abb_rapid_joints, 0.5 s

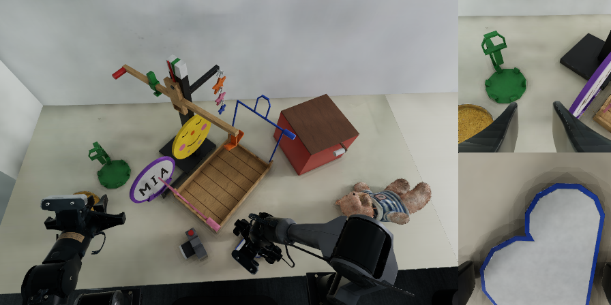R joints 57 99 -36 -1 30 -82, 140 -104 15, 0 0 -100, 70 71 0, 99. L joints 1 32 -32 -2 36 1, 226 296 270, 83 1 -56, 0 -100 -1, 24. Camera -3 4 895, 48 -5 -88, -7 -100 2
T_ROB_R: MoveAbsJ [57.0,98.9,-36.4,-0.7,29.7,-81.9], vmax, fine, tool0;
T_ROB_R: g_MoveTo 98.9;
T_ROB_L: MoveAbsJ [0.7,31.6,-31.5,-1.5,35.7,1.2], vmax, fine, tool0;
T_ROB_L: g_MoveTo 24.3;

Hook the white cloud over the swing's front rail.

T_ROB_R: MoveAbsJ [57.0,96.7,-37.1,-0.7,32.7,-81.9], vmax, fine, tool0;
T_ROB_R: g_MoveTo 66.0;
T_ROB_L: g_MoveTo 23.8;
